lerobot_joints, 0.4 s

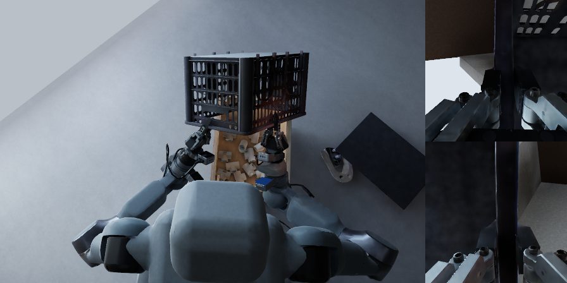R joints -62 43 -23 108 -29 3 72, 425 -162 574, 74 13 66, -34 -77 54, 14. L joints 63 -58 12 -98 65 -8 -65, 390 36 590, 45 -42 79, 48 -63 -61, 11. Camera -13 6 1585, 32 2 -95, 5 -100 -1
{"right_j1.pos": -61.5, "right_j2.pos": 42.6, "right_j3.pos": -23.1, "right_j4.pos": 108.2, "right_j5.pos": -28.5, "right_j6.pos": 3.2, "right_j7.pos": 72.5, "right_grip.pos": 14, "left_j1.pos": 62.8, "left_j2.pos": -58.4, "left_j3.pos": 11.7, "left_j4.pos": -98.2, "left_j5.pos": 64.5, "left_j6.pos": -8.5, "left_j7.pos": -65.0, "left_grip.pos": 11}

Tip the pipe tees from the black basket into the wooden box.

{"right_j1.pos": -59.4, "right_j2.pos": 39.3, "right_j3.pos": -19.3, "right_j4.pos": 115.9, "right_j5.pos": -15.1, "right_j6.pos": -2.7, "right_j7.pos": 58.9, "right_grip.pos": 0, "left_j1.pos": 63.2, "left_j2.pos": -58.4, "left_j3.pos": 8.1, "left_j4.pos": -105.3, "left_j5.pos": 54.0, "left_j6.pos": -7.4, "left_j7.pos": -49.1, "left_grip.pos": 0}
